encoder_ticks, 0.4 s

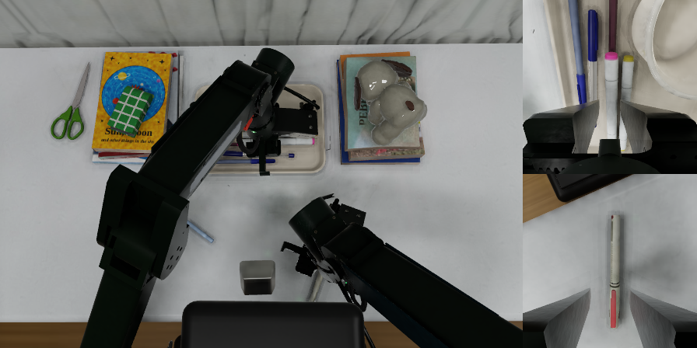R joints 37 97 50 -44 3 59, 201 -96 46, -2 -1 -100, 34 94 -2, 36. L joints -28 146 119 -60 6 60, 438 16 28, 1 -14 -99, 100 5 1, 25. Camera 156 9 843, 26 2 -97, 2 -100 -1
2469,3154,2614,1551,2082,2720,36,1733,3704,3400,1371,2118,2735,25

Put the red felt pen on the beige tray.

2469,3166,2611,1566,2083,2720,37,1731,3706,3396,1374,2135,2732,26
